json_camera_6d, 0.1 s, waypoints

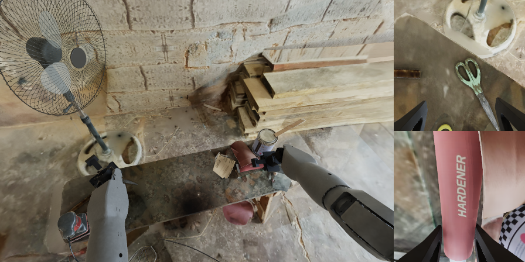R 359 186 1057, -18 39 90, -13 -92 37, 34. L -413 203 877, -48 16 87, 64 -61 47, 70. Base. Camera 978, 0 -60 -80
{"right": {"position": [0.359, 0.186, 1.057], "rotation": [-0.976, 0.051, -0.211, -0.128, -0.920, 0.371], "gripper": 0.034}, "left": {"position": [-0.413, 0.203, 0.877], "rotation": [-0.599, -0.779, -0.185, 0.645, -0.606, 0.466], "gripper": 0.070}, "base": [0.000, 0.000, 0.000]}

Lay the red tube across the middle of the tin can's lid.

{"right": {"position": [0.359, 0.187, 1.057], "rotation": [-0.976, 0.052, -0.212, -0.129, -0.919, 0.372], "gripper": 0.027}, "left": {"position": [-0.413, 0.203, 0.877], "rotation": [-0.606, -0.774, -0.182, 0.642, -0.611, 0.463], "gripper": 0.072}, "base": [0.000, 0.000, 0.000]}
